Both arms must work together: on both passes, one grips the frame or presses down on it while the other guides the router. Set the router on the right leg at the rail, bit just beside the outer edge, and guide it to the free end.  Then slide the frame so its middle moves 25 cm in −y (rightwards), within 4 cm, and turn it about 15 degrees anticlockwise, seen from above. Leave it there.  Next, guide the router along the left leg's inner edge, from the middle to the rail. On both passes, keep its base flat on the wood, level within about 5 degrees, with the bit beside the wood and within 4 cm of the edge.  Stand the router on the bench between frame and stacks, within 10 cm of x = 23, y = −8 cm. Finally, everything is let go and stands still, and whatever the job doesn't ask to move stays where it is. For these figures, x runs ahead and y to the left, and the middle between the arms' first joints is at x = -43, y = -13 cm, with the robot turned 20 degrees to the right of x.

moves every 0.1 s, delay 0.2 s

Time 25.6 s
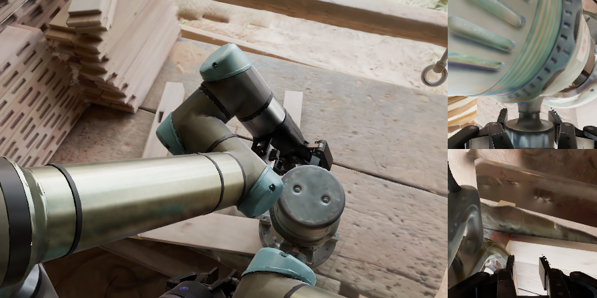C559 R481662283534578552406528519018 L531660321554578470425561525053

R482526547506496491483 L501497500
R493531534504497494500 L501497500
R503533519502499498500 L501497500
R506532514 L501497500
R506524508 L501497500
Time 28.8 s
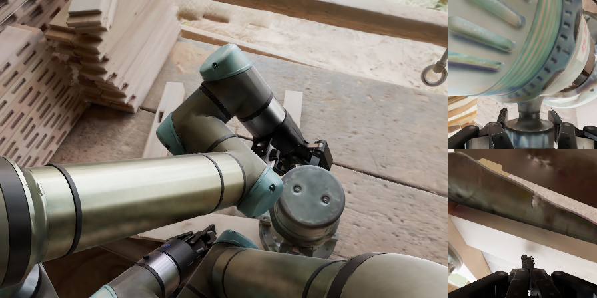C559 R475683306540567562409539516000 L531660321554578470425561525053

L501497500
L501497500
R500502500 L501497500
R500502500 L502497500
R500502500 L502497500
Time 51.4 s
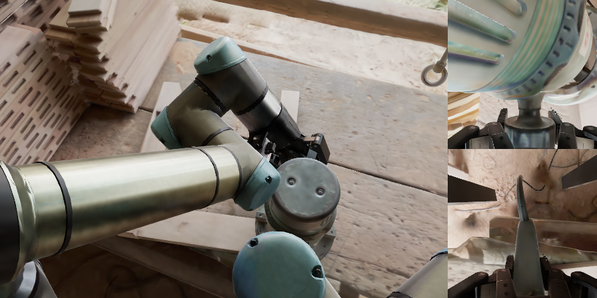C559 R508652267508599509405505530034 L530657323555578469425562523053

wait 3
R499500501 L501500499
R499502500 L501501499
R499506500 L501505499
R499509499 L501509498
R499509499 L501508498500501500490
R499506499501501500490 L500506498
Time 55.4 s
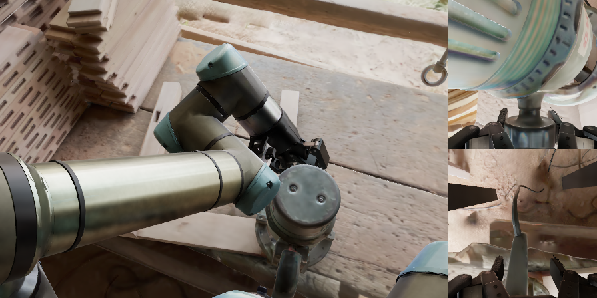C559 R498647258514597518404509527059 L531660322555577469426563524053

R458535556519490483486
R463530562517491484472
R465526565516492484485
R469522566515492486473
R470522564515492487486
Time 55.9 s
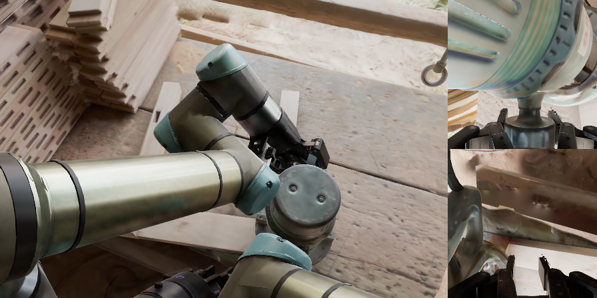C559 R480663285534581548406529518018 L531660322555577469426563524053

R482526550510495490483
R491531537507497493500
R502533522502499498500
R504532516
R506525509
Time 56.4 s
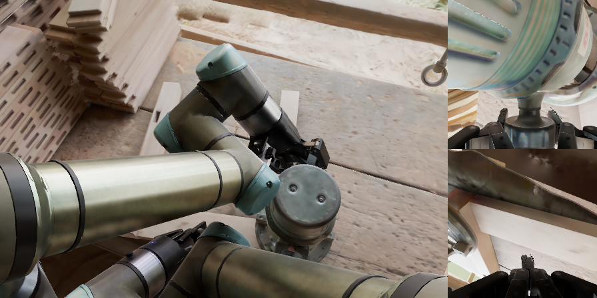C559 R472676306540567563409539516000 L531660322555577469426563524053

R504519506
R502509503
R501504502
hold
hold
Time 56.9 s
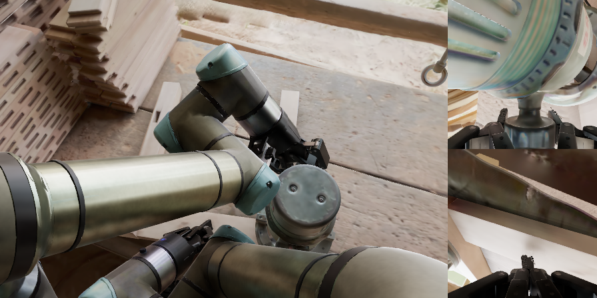C559 R473683309539567562409539515000 L531660322555577469426563524053

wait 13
R500503500
R500504500
R500503499
R501501499
R501501499
R500502500
R500502500
hold
R500502499
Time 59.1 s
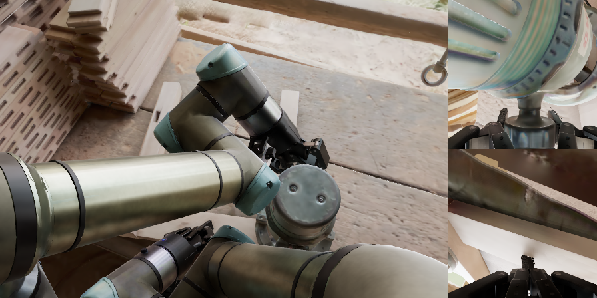C559 R473684309539567563409539516000 L531660322555577469426563524053

R501502499
R501502499
R501502499
R501502499
R501502499
R501502499
R501502499
R501502499
R501502499
R501502499
R501502499
R501502499
R501502499
R501502499
R501502499 L500501501
R501502499 L500501503
R501502499 L500501505
R501502499 L500500507500500499490
R501502499 L500499509
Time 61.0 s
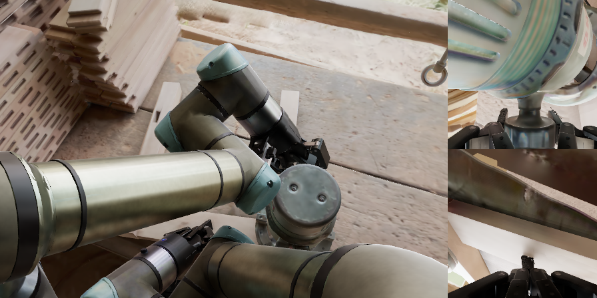C559 R473684309539567563409539516000 L531661322555578469426562524053

R501502499 L501498510
R501502499 L501498511
R501502499 L501498510
R501502499 L501498511
R501502499 L501498511500500498490
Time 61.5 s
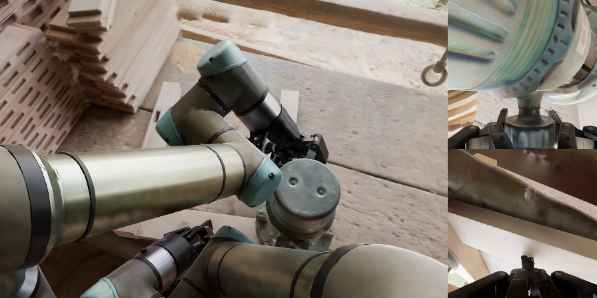C559 R473684309539567563409538516000 L531661325555577468426563524053

R501502499 L501498511
R501502499 L501497510
R501502499 L502497510
R501502499 L502497510
R501502498 L502498511
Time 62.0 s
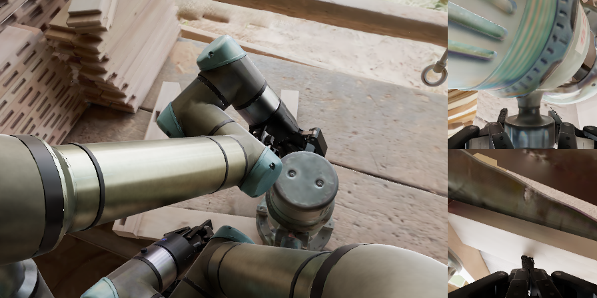C559 R473684309539567563409538516000 L531661329556576468427564524053

R501502498 L501497512
R501502498 L501497512
R501502499 L501497511
R501502499 L502498511
R501502499 L502498511501499498490
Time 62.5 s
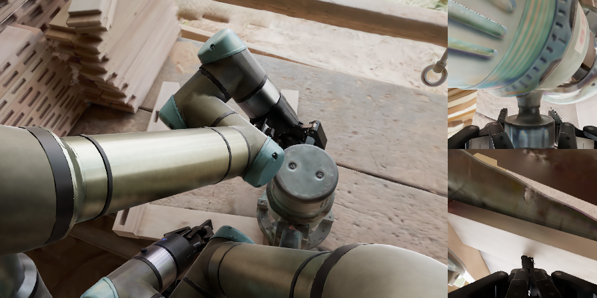C559 R473684309539567563409538516000 L531661333556576468427564524053

R500502498 L502497511
R501502498 L502497511
R501502498 L502497511
R501502499 L502497511
R501502499 L502497511
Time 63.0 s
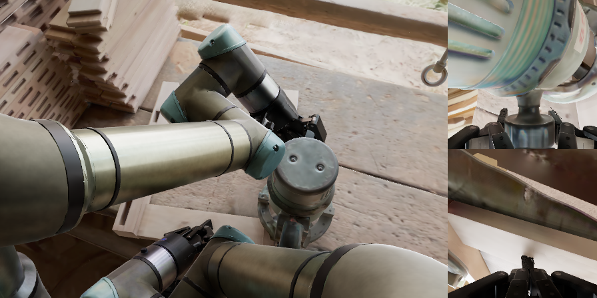C559 R473684309539567563409538516000 L532661336557576468427565523053

R501502498 L502497511
R500502498 L501497511
R501502498 L501497511
R501502498 L501498511
R501502499 L502498511
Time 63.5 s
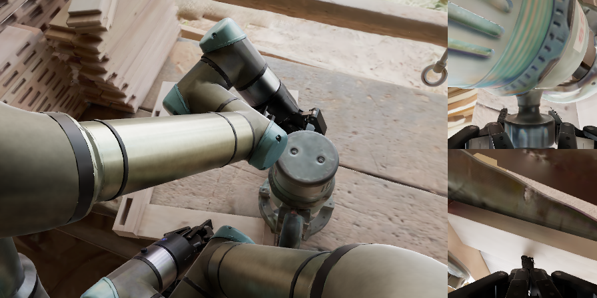C559 R473684309539567563409539516000 L532660340557576468427565523053

R500502499 L502497511
R500502499 L502497512
R501502498 L501497512
R501502498 L501498511
R501502498 L501497511
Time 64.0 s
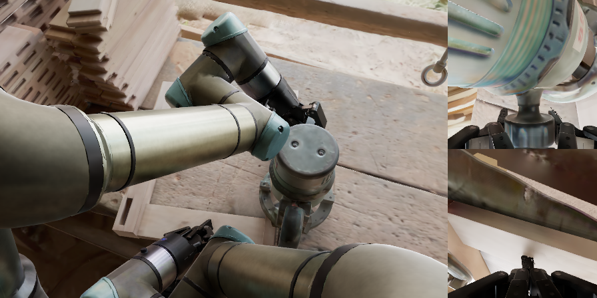C559 R473684309539567563409539516000 L533661344557576468427565523053

R501502498 L501497511
R501501498 L501497512
R501502498 L502498511
R501502498 L502498511
R500502499 L501497511
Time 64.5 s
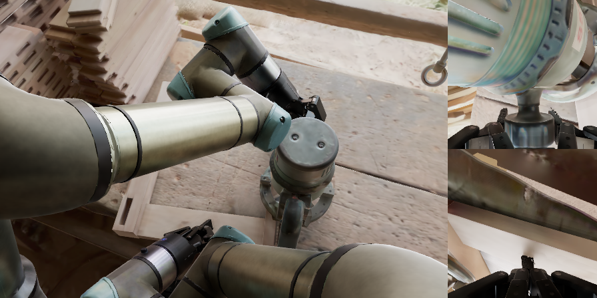C559 R473684309539567563409539516000 L534660348557576468427565523053

R500502499 L501497511
R500502499 L501497512
R501502498 L502497511
R501501498 L501497511
R501501498 L501497511
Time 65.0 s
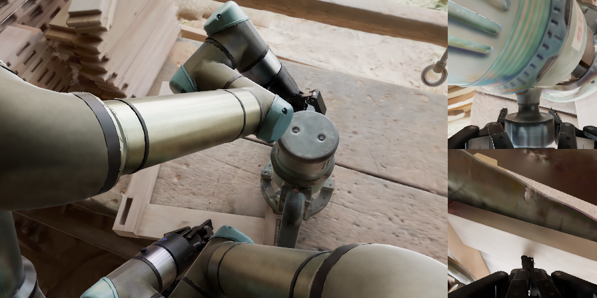C559 R473684309539567563409539516000 L534660352557576468427565523053

R501501498 L501497512
R500502499 L501497512
R500501499 L502497511
R500501499 L501497511
R501501499 L501497511
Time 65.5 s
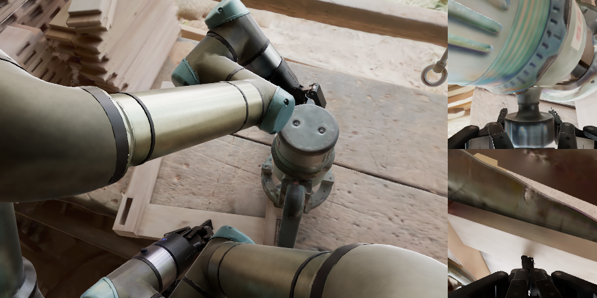C559 R473684309539567563409539516000 L535660355557576468427565523053

R501502499 L501498511500500499490
R501501499 L502498511
R501501498 L502497511
R501502498 L501496511
R501502498 L501497511
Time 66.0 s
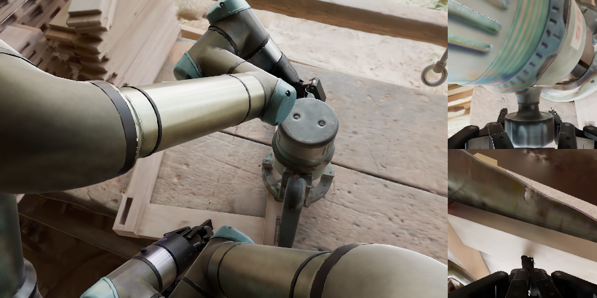C559 R473684309539567563409539516000 L535660359557575468428565523053

R500501499 L501497512
L501497511
L501497511
L501497511
L501497512
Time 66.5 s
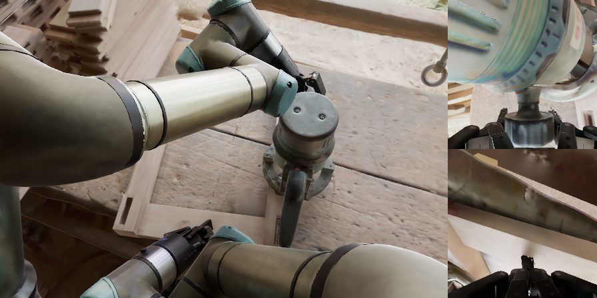C559 R473684309539567563409539516000 L536660363557575468428565523053

R501501499 L501497511
R501502499 L501498508
R501502499 L501497508
R501502499 L500497508
L500497509
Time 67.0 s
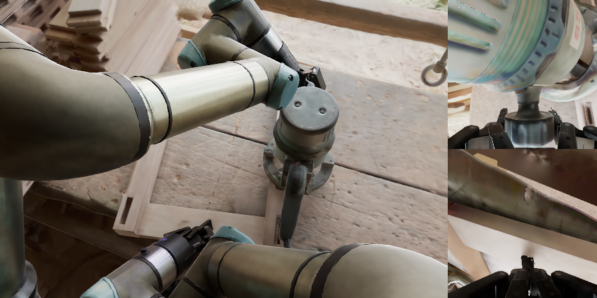C559 R473684309539567563409539516000 L536660366557575467428565523053

R501501499 L500498507
L501497508
L501497507
L500497507
L500497506
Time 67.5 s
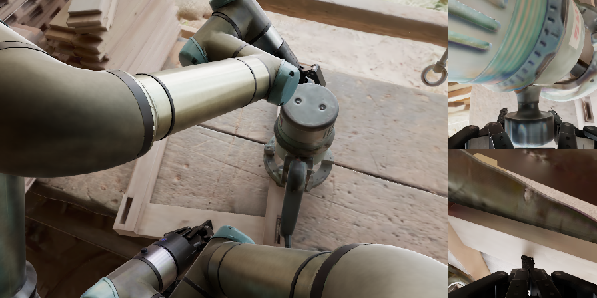C559 R473684309539567563409539516000 L536660368557575468428565523053

L500497507
L500497507
L500498506
L500497506501500498490
L500497505
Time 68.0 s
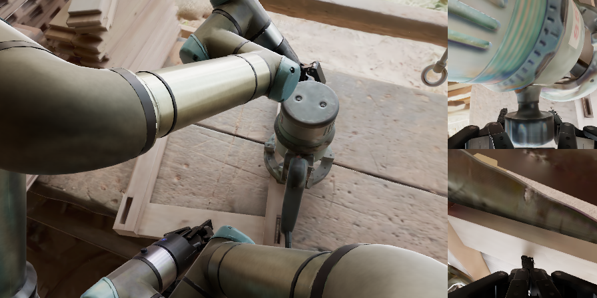C559 R473684309539567563409539516000 L537660370557575468428565523053

L500497506
L501497506
L501497506
L500497506
L500497506
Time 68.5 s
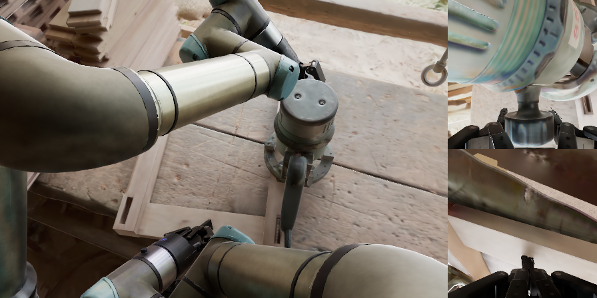C559 R473684309539567563409539516000 L537660371558575468428566523053

L500497506
L500497505
L500497504
L500497503
L500497503
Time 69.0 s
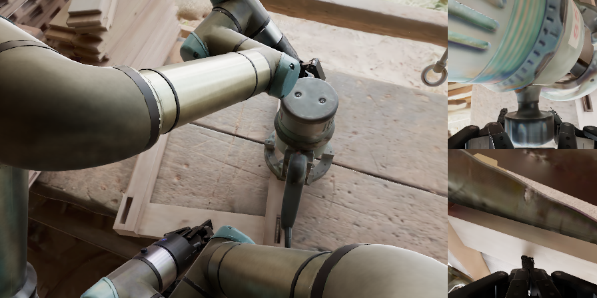C559 R473684309539567563409539516000 L537660372558575468428566523053

L500497503
L500497503
L500497503
L500497503
R500502499 L500498503
R500502499 L500497504
R500502499 L500496505
R501502499 L500496506
L500496507502500499490
R501501499 L501496509
L502496511
L502497512
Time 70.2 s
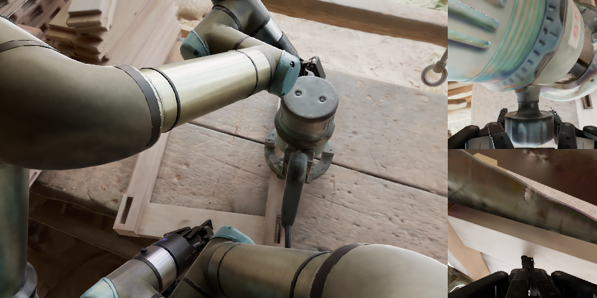C559 R473684309539567563409539516000 L537660373558575468429566524053

L501497511501501499490
L501497511
L501497511
L501497511
R500500499 L501497511500501499490
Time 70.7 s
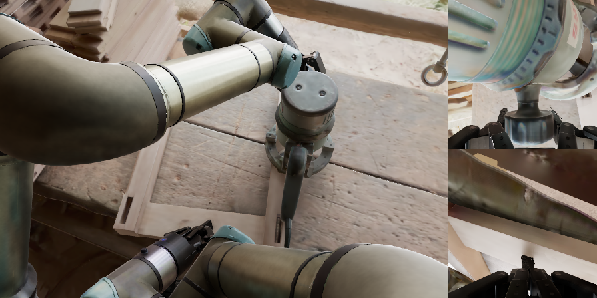C559 R473684309539567563409539516000 L538659377558574468429566525053

L501497512
R500501499 L502497511
L501497511
L501497511
L501496512
